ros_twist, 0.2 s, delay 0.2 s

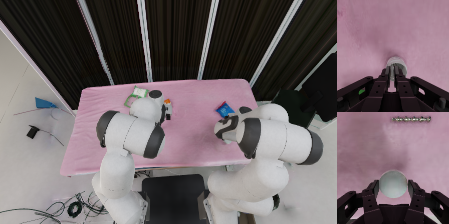R 362 -358 72, 0 0 -100, -1 -100 0, 51. L 478 87 80, 0 -2 -100, -100 4 0, 7. Camera -115 37 1153, 54 -1 -84, -3 -100 -1

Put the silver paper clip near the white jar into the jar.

right_twist: {linear: {x: 0.000, y: 0.000, z: 0.000}, angular: {x: 0.00, y: 0.00, z: 0.00}}
right_gripper: {position: 0.011}
left_twist: {linear: {x: 0.002, y: -0.002, z: -0.009}, angular: {x: 0.00, y: 0.00, z: 0.00}}
left_gripper: {position: 0.000}
